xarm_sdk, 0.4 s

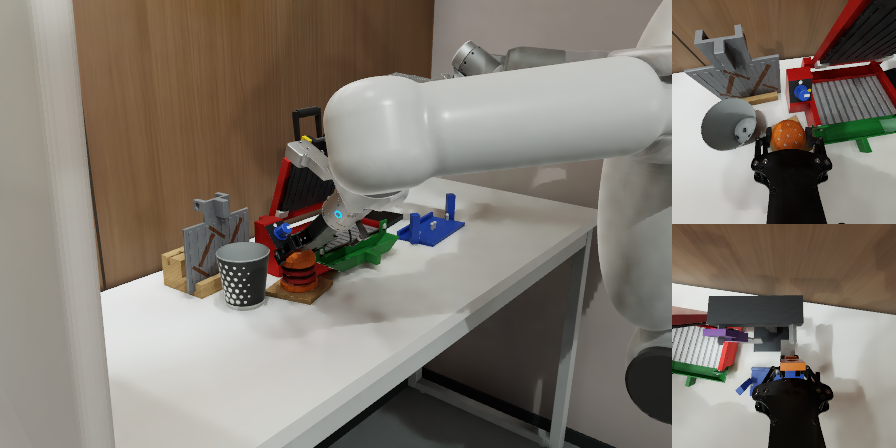R 638 -229 140, 55 10 -83, 18 -98 0, 16. L 563 190 71, 74 -10 -67, -14 -99 0, 61. Camera -152 909 467, 62 -71 -32, -75 -66 0
right.set_servo_cartesian([637.6, -229.4, 139.7, -179.8, -33.9, 10.5])
right.set_gripper_position(193)
left.set_servo_cartesian([563.3, 189.5, 71.4, -179.7, -48.1, -8.2])
left.set_gripper_position(737)

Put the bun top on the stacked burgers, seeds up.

right.set_servo_cartesian([647.9, -229.7, 138.6, -180.2, -33.5, 10.2])
right.set_gripper_position(0)
left.set_servo_cartesian([563.0, 189.3, 70.1, -179.7, -48.1, -8.3])
left.set_gripper_position(702)
